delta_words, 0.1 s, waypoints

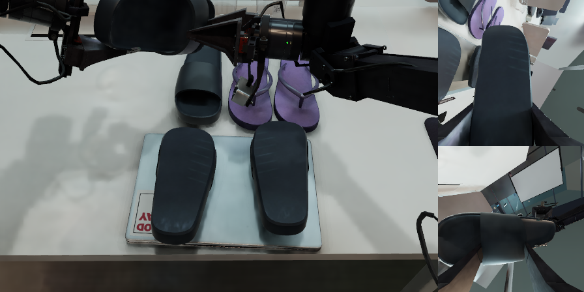R -25 396 520, -99 0 13, -11 -46 -88, 67. L -102 339 466, 88 42 24, 29 -86 43, 70. Camera 674, 1 79 62, 100 -1 0

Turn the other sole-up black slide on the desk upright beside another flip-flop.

R left 2 tipaway 0 close 40 L right 2 up 2 near 2 cw 1 tipright 1 open 17
